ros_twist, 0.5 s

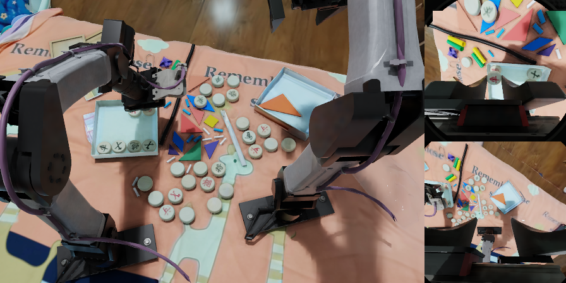R 276 -253 319, 45 -2 -89, -2 -100 1, 87. L 338 62 71, 18 -42 -89, -95 16 -27, 36. Camera -123 4 716, 43 -11 -90, -24 -97 0

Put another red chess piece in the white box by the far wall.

right_twist: {linear: {x: 0.000, y: 0.000, z: 0.000}, angular: {x: 0.00, y: 0.00, z: 0.00}}
right_gripper: {position: 0.087}
left_twist: {linear: {x: -0.001, y: 0.103, z: -0.009}, angular: {x: 0.04, y: -0.12, z: 0.00}}
left_gripper: {position: 0.000}
